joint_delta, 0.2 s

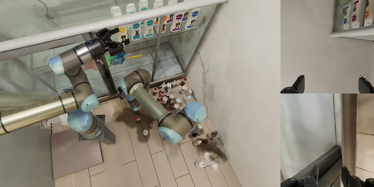R joints 124 12 80 -225 -86 -68, 453 187 251, 51 44 -74, -79 -9 -60, 41. L joints 26 -130 147 -198 -86 -4, 296 43 1169, 50 -86 0, 86 50 -9, 87. Camera -210 6 1642, 41 -3 -91, -7 -100 0

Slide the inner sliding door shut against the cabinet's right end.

R453486522509594495528 L500500500500500500501
